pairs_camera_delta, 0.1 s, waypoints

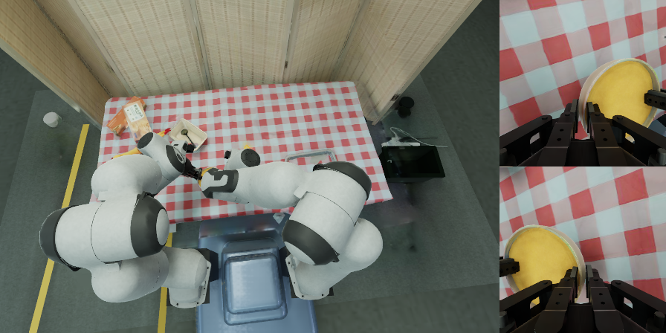R -114 64 1103, -36 28 89, 92 25 29, 8. L -228 47 1108, 37 41 84, 91 1 -40, 9. Camera 1141, 0 -38 -93

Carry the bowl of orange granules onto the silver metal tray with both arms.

R: position x=+4 y=+4 z=-10 rotation rx=-1.2 ry=+0.0 rz=+0.6 grip=-8 | L: position x=+4 y=+5 z=-10 rotation rx=+0.1 ry=-0.4 rz=-1.4 grip=-9
